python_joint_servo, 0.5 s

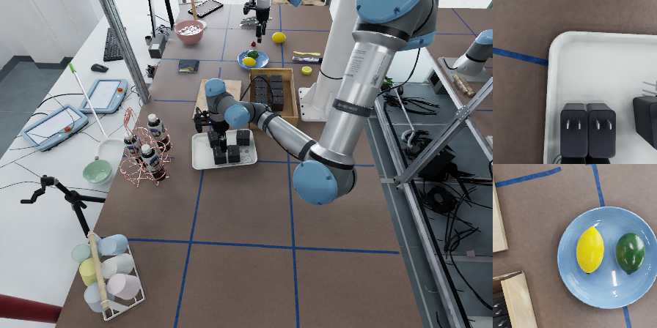R joints 38 -82 132 -102 114 75, 345 -319 202, 1 1 -100, -26 -97 -1, 87. L joints -51 -108 -100 -95 -124 -63, 508 385 108, -1 0 -100, 21 -98 0, 81. Camera 373 1117 1008, 2 -57 -82, -100 -4 0
right.servo_j([0.670, -1.431, 2.301, -1.776, 1.998, 1.301])
right.gripper.move(0.087)
left.servo_j([-0.889, -1.893, -1.749, -1.666, -2.158, -1.093])
left.gripper.move(0.081)

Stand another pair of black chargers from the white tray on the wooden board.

right.gripper.move(0.088)
left.servo_j([-0.879, -1.911, -1.655, -1.744, -2.152, -1.104])
